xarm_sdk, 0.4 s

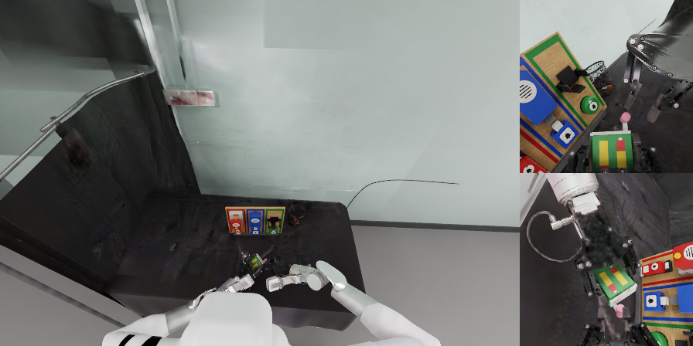R 370 -82 145, 36 73 -59, 73 18 66, 22. L 393 -25 116, 78 -61 -16, -60 -66 -44, 52. Camera -41 -64 1186, 67 5 -74, 8 -100 1
right.set_servo_cartesian([370.0, -81.8, 144.7, 131.5, -27.6, 131.5])
right.set_gripper_position(262)
left.set_servo_cartesian([392.7, -25.1, 116.4, -109.6, -62.1, -110.4])
left.set_gripper_position(629)

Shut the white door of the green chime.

right.set_servo_cartesian([372.3, -83.5, 148.4, 131.0, -27.4, 131.5])
right.set_gripper_position(249)
left.set_servo_cartesian([391.6, -26.1, 115.5, -110.2, -62.1, -110.0])
left.set_gripper_position(434)
